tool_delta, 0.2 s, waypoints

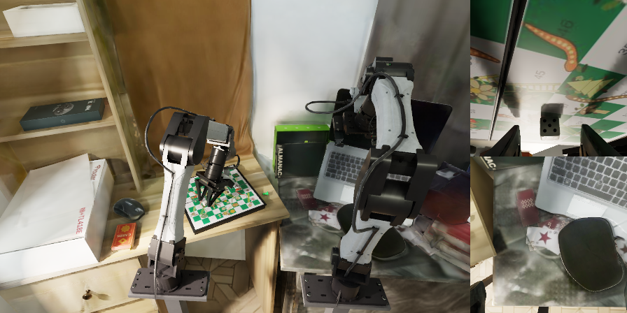R 322 416 659, 3 90 44, 100 0 -8, 98. L -125 673 704, -32 88 -35, 73 -1 -69, 43. Camera 714, -2 57 82, 100 3 0

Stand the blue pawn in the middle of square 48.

R500500500500500500500 L489495462506510501501
